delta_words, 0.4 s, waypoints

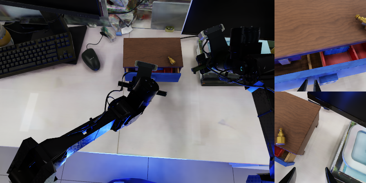R 221 572 353, -26 77 59, 91 -1 42, 38. L 31 668 320, 22 58 79, 97 -2 -25, 8. Camera 769, 0 93 37, 100 0 0

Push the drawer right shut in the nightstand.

R left 4 down 1 tipleft 1 open 1 L left 2 down 1 away 27 tipaway 0 close 1
